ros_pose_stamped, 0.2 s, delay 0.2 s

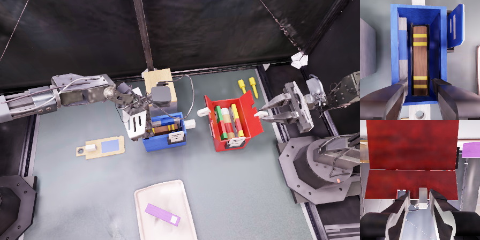R 156 -326 127, 0 99 -17, -100 -1 -2, 25. L 168 14 101, -9 -32 -94, -99 -5 11, 30. Camera -122 -38 732, 43 -6 -90, -14 -99 0
right_pose: {position: {x: 0.1562, y: -0.3260, z: 0.1268}, orientation: {x: -0.546, y: 0.535, z: 0.453, w: 0.459}}
right_gripper: {position: 0.0249}
left_pose: {position: {x: 0.1676, y: 0.0141, z: 0.1010}, orientation: {x: 0.720, y: -0.673, z: 0.076, w: 0.148}}
left_gripper: {position: 0.0302}

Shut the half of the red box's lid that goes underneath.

right_pose: {position: {x: 0.1547, y: -0.3255, z: 0.1267}, orientation: {x: -0.544, y: 0.537, z: 0.452, w: 0.460}}
right_gripper: {position: 0.0080}
left_pose: {position: {x: 0.1661, y: 0.0127, z: 0.1018}, orientation: {x: 0.720, y: -0.674, z: 0.076, w: 0.149}}
left_gripper: {position: 0.0328}
